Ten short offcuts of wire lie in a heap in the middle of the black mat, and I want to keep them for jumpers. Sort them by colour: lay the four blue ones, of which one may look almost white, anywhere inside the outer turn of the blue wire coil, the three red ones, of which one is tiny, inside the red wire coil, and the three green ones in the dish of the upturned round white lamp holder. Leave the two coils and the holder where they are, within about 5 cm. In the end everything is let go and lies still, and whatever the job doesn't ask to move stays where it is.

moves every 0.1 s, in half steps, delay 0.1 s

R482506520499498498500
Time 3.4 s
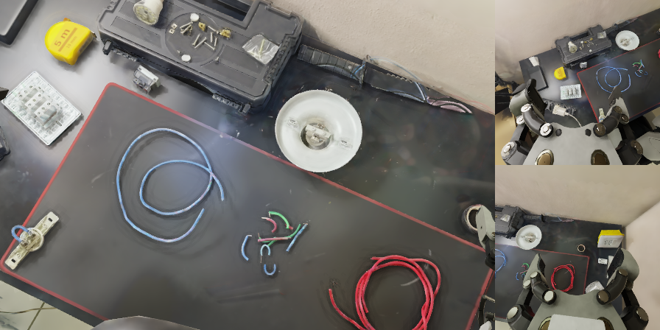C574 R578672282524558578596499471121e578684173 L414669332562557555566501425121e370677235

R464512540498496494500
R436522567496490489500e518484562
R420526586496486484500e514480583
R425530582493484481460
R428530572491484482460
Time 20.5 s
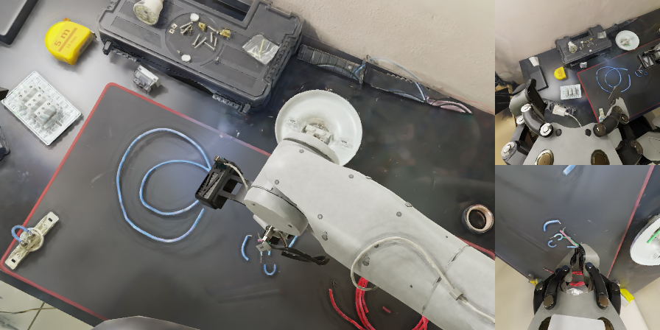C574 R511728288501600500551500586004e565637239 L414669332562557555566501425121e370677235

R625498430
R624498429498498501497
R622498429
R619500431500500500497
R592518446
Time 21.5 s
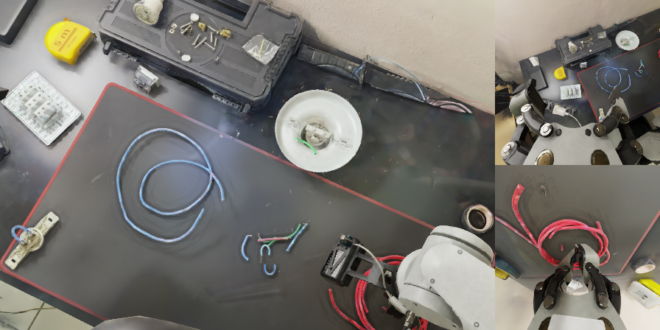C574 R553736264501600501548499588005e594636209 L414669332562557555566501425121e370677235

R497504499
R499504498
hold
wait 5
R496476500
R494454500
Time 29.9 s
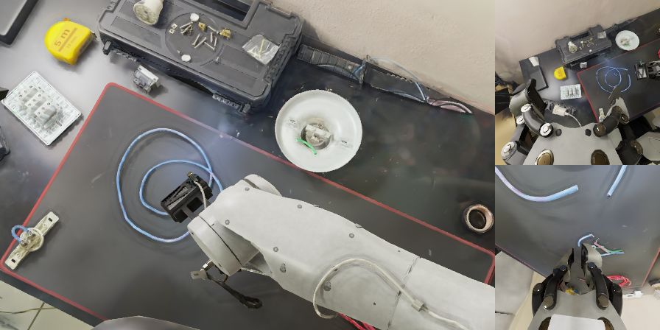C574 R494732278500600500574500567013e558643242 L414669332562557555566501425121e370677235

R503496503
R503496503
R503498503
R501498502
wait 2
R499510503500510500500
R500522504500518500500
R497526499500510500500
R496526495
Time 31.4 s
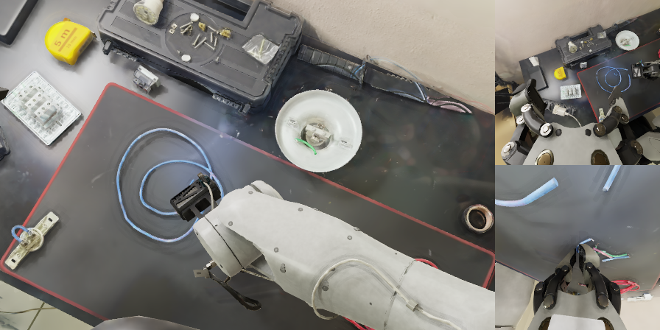C574 R495737279501600500579499561004e557646242 L414669332562557555566501425121e370677235

R497502497
R497502497
hold
R499490498
R499478498
R501454502
R503436507e510452504
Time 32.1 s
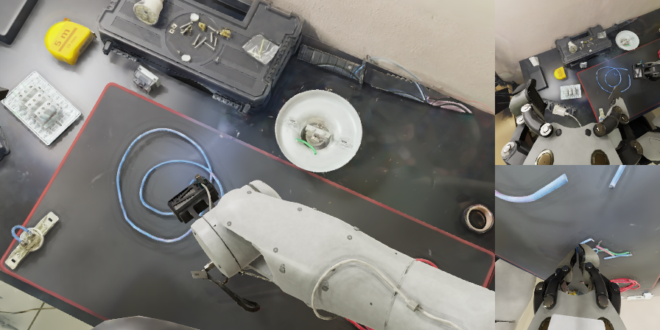C574 R494735278501600499578500562003e558645242 L414669332562557555566501425121e370677235

R504456509e506462504
R506482510
R503498503
R504498505
R504498505
R503498503
R503498503
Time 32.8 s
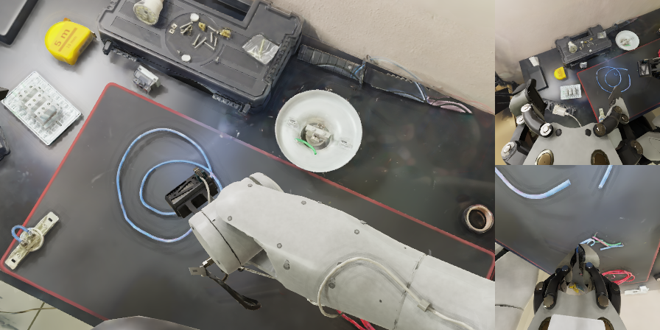C574 R494728278501600499579500562003e559639242 L414669332562557555566501425121e370677235

hold
hold
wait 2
R482492514505506502497
R463482530508512503497
R428478552509516507497
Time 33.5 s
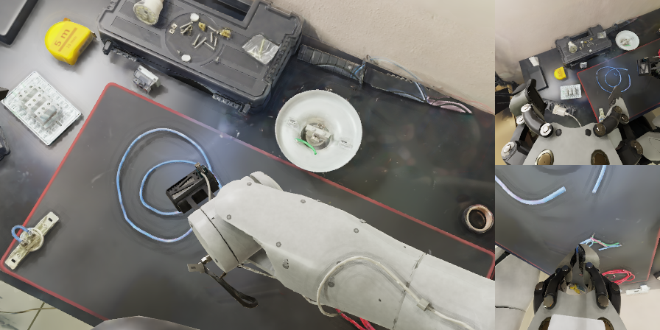C574 R494728280501600501580499560003e558639242 L414669332562557555566501425121e370677235

R405478568510520509497
R393488573511520511497
R391494572511520511497
R407506559510522509497
R418514548509520512497
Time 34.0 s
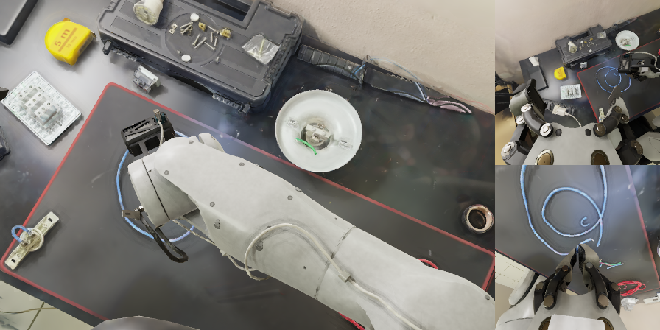C574 R472724299495599513591499542003e538643247 L414669332562557555566501425121e370677235

R443538529506514509497
R460554518505512507497
R478558504501506504497e465552484
R488552496e474546484
R487532490497502503514
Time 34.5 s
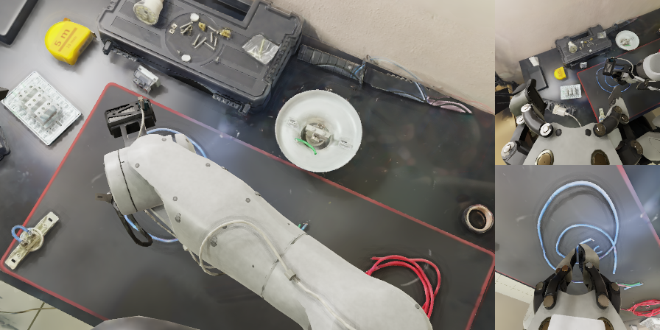C574 R462734307492598519595501532003e526652245 L414669332562557555566501425121e370677235

R491512493498500501513
R495502498498500501510
R495502498
R494502496
R492502497
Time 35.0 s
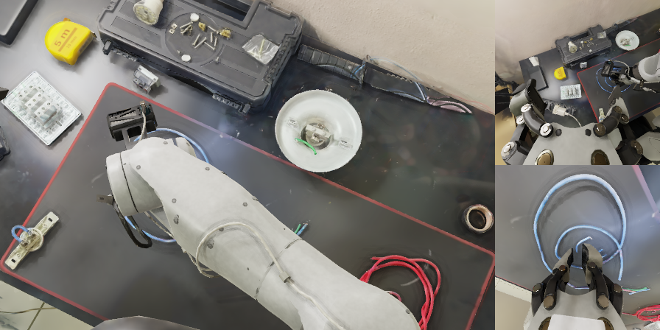C574 R462737306492598518595502531016e524654244 L414669332562557555566501425121e370677235

R495500498
hold
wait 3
R504474499
R506446498
R525434492497506499494
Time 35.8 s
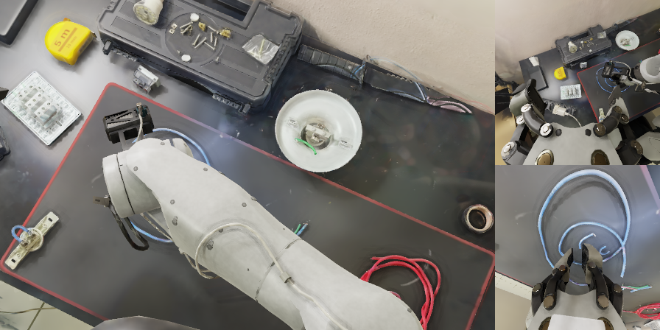C574 R461734305491598517595503532016e526653245 L414669332562557555566501425121e370677235

R545438482492512497494
R579462466490514496500
R604482452490516496500
R623498440490518496500e618502478
R625502437490518496500e617502468
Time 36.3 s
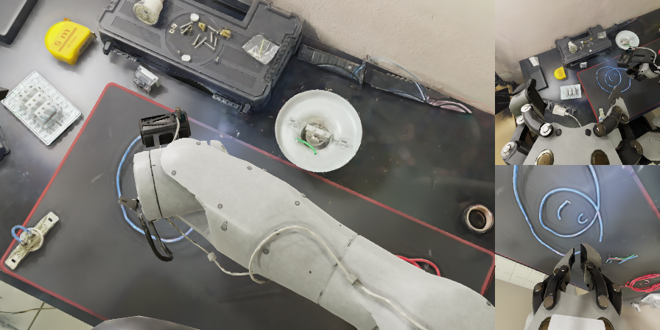C574 R477724295496599509598503520010e543648245 L414669332562557555566501425121e370677235

R615518439487516494500
R605530445489516494500
R581538459491512495500
R558540468492508497500
R529524482
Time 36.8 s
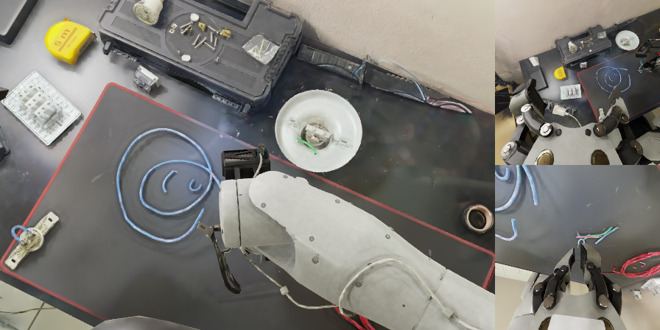C574 R501730282500600501600500508010e564650237 L414669332562557555566501425121e370677235

R510510492
hold
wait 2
R502514499
R502526499
R504528499
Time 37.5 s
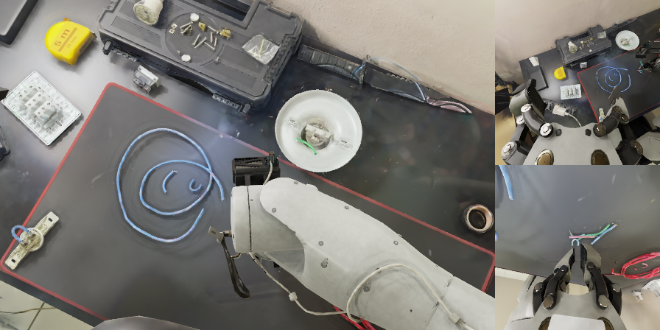C574 R503733281501600499600499506010e565652236 L414669332562557555566501425121e370677235

R499522498
R500516500
R500512500
R500506500500500500490
R498502501500500500490
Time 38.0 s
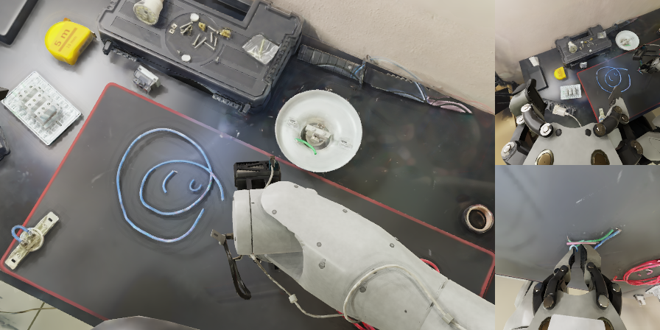C574 R504737281501600499600499506010e565654235 L414669332562557555566501425121e370677235

hold
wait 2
R500488500
R500476500
R501454502
R501438504
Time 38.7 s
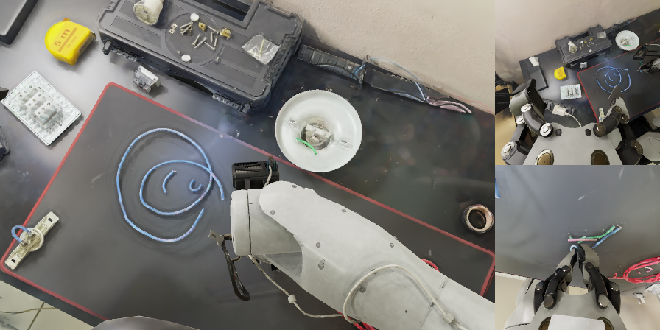C574 R503735280501600498600499507003e565653236 L414669332562557555566501425121e370677235

R502456506e509462507
R503482507e506476504
R506496504
hold
hold
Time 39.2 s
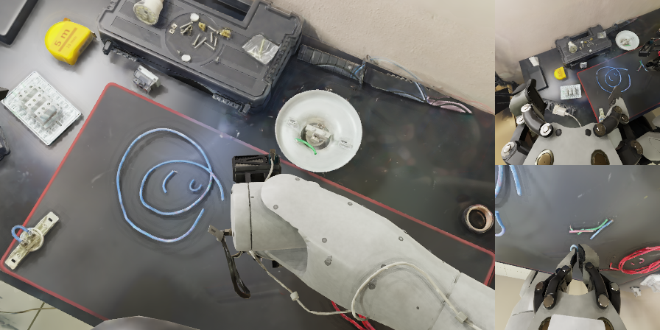C574 R503728280501600499600500506003e565647237 L414669332562557555566501425121e370677235

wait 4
R485492510503482501498
R470484523505462502498
R448480542510446503498
R430478556512440502498
R416484564513434499498
R409490569514428497498
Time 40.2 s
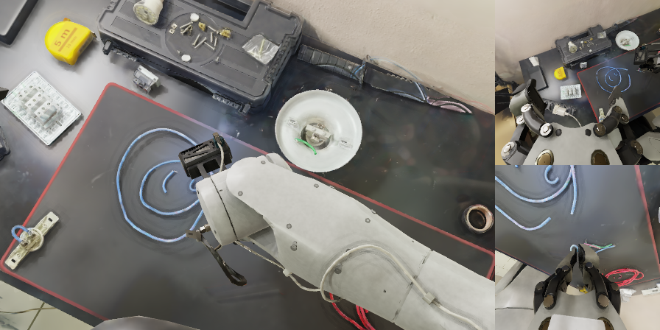C574 R492724289497600505588500548003e556643242 L414669332562557555566501425121e370677235

R411496564514428497498
R416498559514432497498
R431512549513438495498
R444522542513442495498
R462542524509460496498
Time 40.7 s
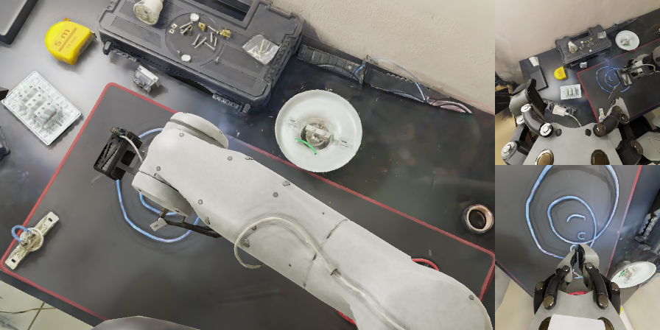C574 R472725304493599515542489590003e535641248 L414669332562557555566501425121e370677235

R477554513505476496498
R490552502501488497498e475546491
R494544500e487546488
R493528494497500503514
R496512495498500501513
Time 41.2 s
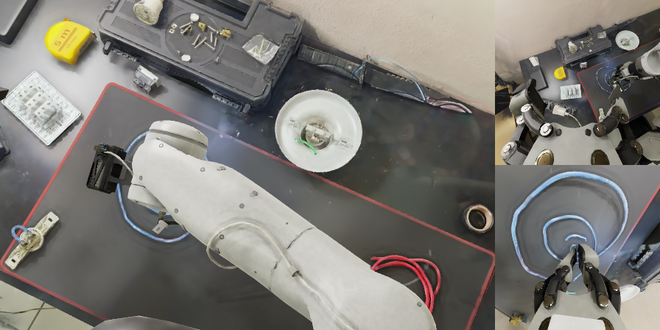C574 R468735308493598518526484595004e527648246 L414669332562557555566501425121e370677235

R497504497500500500509
R499502498
hold
hold
hold
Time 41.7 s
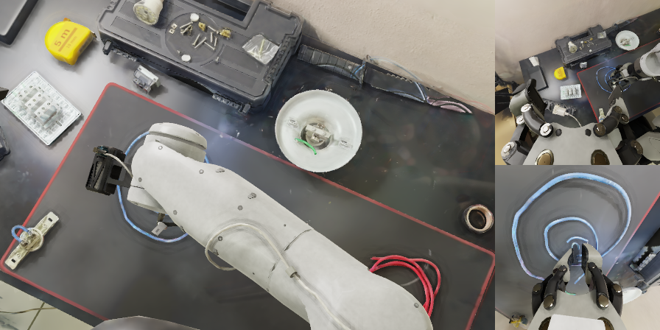C574 R468736307493598518526484595014e527648246 L414669332562557555566501425121e370677235

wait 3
R501478497500498500500
R503456497500496500500
R517440495499478496500
R532438489498460490500
R560456478499448487494e569476500
R579476466497442488494e586484494
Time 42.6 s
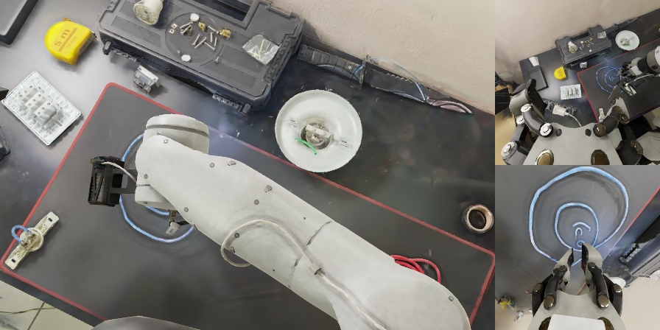C574 R472726304494599514504486599013e535643247 L414669332562557555566501425121e370677235

R599492452494438490500
R610496447496434489500
R616504445495434487500
R610510445494434490500
R596522449493440492500e527386491
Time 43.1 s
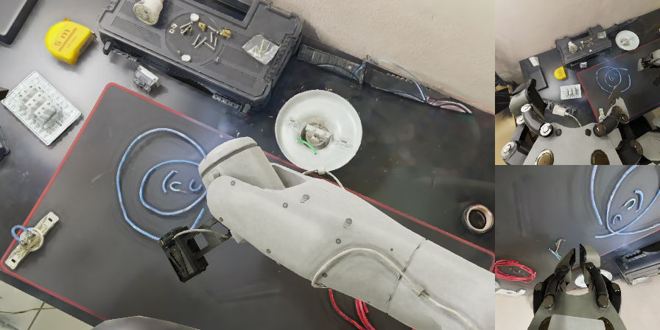C574 R495725291496600507445492583007e556637243 L414669332562557555566501425121e370677235

R604528454493438488500e523412488
R594534460493448488500e517446489
R571534467493466492500
R535516486497486497500
R513502499e496488501
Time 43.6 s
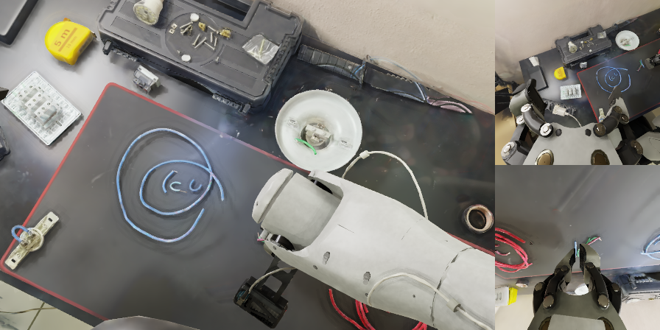C574 R512732282499600501417499555007e561623241 L414669332562557555566501425121e370677235

R503498503e493488503
hold
hold
hold
R501510502
R498524501
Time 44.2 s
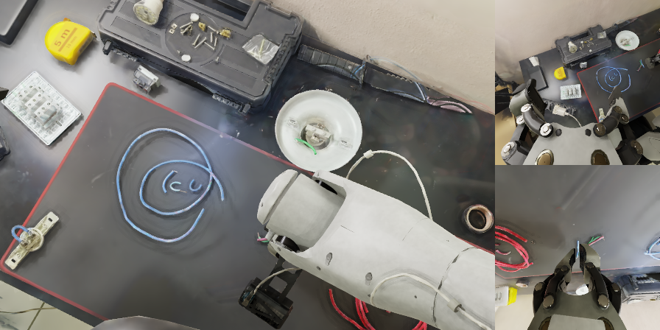C574 R513732282499600501416499555007e561622241 L414669332562557555566501425121e370677235

R499528498e470494512
R499526496e465486514
R505514502
R503510503
R501506502501500497493e481488506
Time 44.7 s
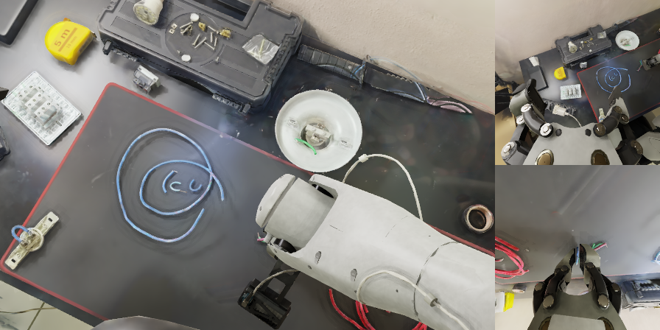C574 R513737282499600501416499555007e556621243 L414669332562557555566501425121e370677235

R499504498499500498493e483488505
hold
hold
hold
R503488501
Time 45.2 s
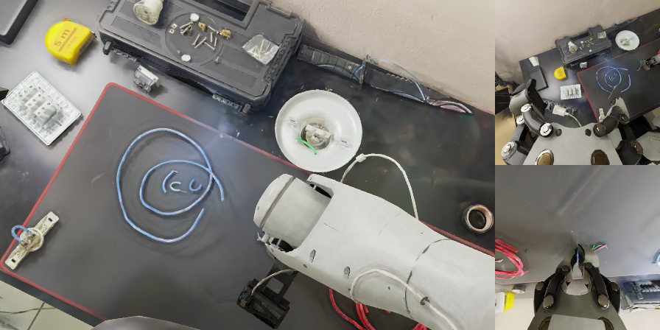C574 R513738282500600501417500555002e554620244 L414669332562557555566501425121e370677235

R503476501
R502454499
R498438501e483432490
R500458504e480446493
R507484506
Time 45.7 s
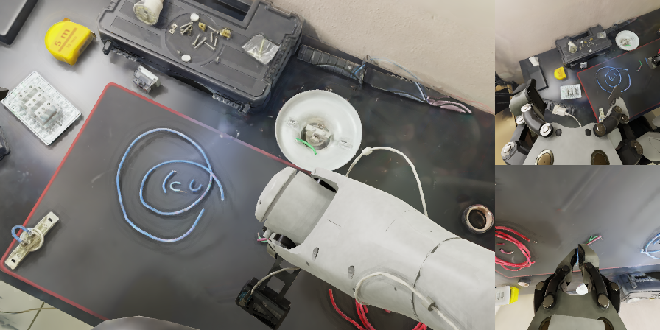C574 R513729282499600500417499555002e553613243 L414669332562557555566501425121e370677235

hold
hold
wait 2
R475490512503508503498
R450480525508516503498
R410478545511520506498
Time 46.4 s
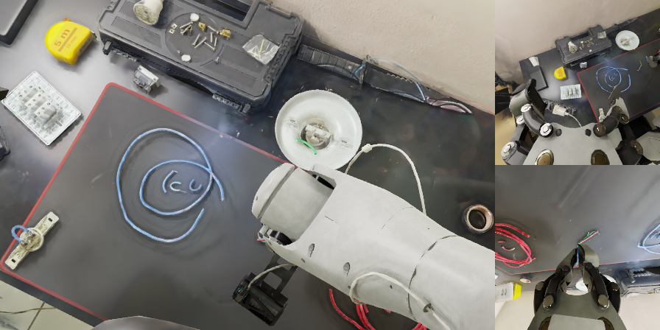C574 R511727284500600503419498559002e550611243 L414669332562557555566501425121e370677235

R382482556510524509498e431520521
R367490560511526511498e419536524
R364498563512526508498
R370504557511524511498
R376506552509522512498e429574511
